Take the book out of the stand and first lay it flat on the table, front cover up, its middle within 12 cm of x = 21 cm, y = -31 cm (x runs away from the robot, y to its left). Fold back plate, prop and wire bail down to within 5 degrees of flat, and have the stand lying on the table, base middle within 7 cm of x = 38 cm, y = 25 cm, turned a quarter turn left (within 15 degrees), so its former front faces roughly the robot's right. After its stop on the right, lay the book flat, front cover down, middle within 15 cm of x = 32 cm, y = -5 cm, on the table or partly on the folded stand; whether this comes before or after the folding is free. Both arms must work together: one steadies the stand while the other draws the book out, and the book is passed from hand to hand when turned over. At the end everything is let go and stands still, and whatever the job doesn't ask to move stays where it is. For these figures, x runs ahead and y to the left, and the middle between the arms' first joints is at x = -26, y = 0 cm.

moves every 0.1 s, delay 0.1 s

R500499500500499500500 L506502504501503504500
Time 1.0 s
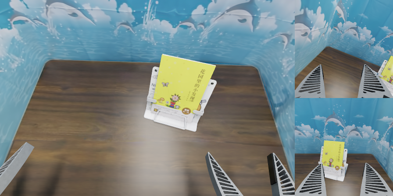C565 R549584257501537593600500499119e524540095 L421588258502539592594468511119e431541097

R500497500500498501500 L513504507502507509500
R500496500501497502494 L519506511504510513492e456507502
R501495501501497502494 L523507513505511515492e451510506
R502495501501497502492 L526508513504513516491
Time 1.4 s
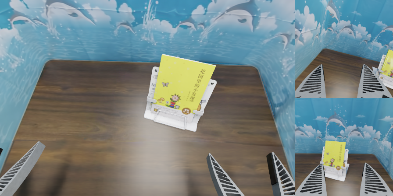C565 R549583256497536593600502502114e525541095 L426591261506536593598480502112e422543098

R501494501501496502495e511505501 L525507514504513516495
R501494501501496502491e514505501 L524506514505512515493
R499494500501495502494 L524506514505512515495
R500494500501495503491 L524507514505512516492
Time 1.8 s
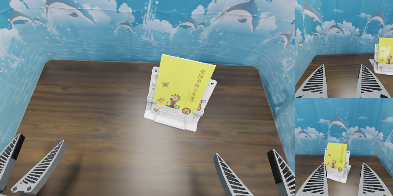C565 R550580257491535593600504508102e529543096 L435595266514533593599502484101e409548104

R501495500501495503494 L524506515505512516495
R501495501501495503490 L524506515504512515493
R500494501500495502494 L524506514505511515495
R500494501501495502491e518507504 L524508513504512516492
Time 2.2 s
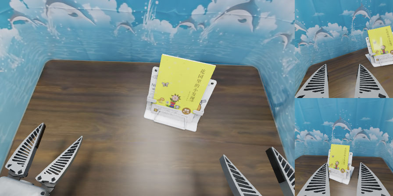C565 R550578256483533593599508515089e533546097 L445598271523531592592525469090e400554112

R499493501501495503494e519506504 L523507514504512516495
R500493501501494503491 L523507514505512516493
R500493501501494502494 L523509514505512516495
R501494501501495502491 L523508514504512516492
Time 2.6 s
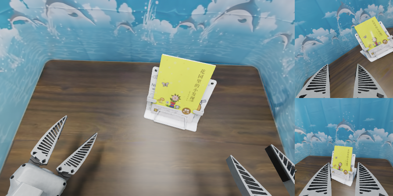C565 R550575257474531591596512524076e540550099 L455602276532531590576549456078e391560124

R501494500501495503494 L522507514504512516495
R501494500501495503491 L521508514504511516493
R501494501501495502494 L521508515504511516495
R500494501501495502491 L520508515505511515492
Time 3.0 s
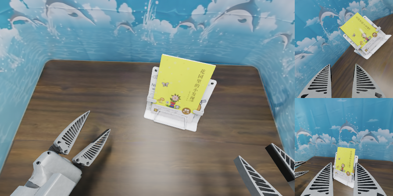C565 R550573257466529590594515531063e546552101 L465606280540534585555566448067e386564137

R500494501501495503494e519503506 L520507515505511516495
R501493501501495503490e519502506 L521507515504512516493
R501493501501495502494 L519506517505511516495
R501493501501495502491 L519507517505511516492
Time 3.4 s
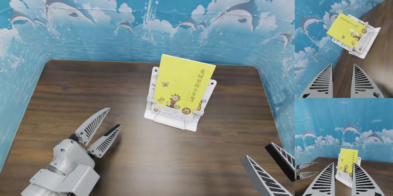C565 R551570257459526587591518537050e552553104 L475610285546538581531578446057e382567152

R501494500501495503494 L519507516505511516495
R501496500501497502500 L518505517505511516493
R501498501 L519505517505511516495
R500498501 L520507520505510514493
